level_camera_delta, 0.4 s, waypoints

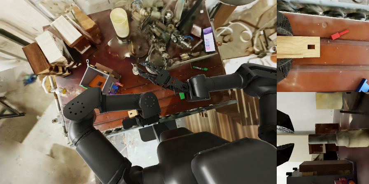R 1 505 149, -85 13 51, -52 -3 -85, 25. L -14 677 -147, -25 97 -8, -29 1 96, 48. Camera 700, -1 100 0, 100 1 0

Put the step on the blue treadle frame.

R500500500500500500501 L512445477495461498455
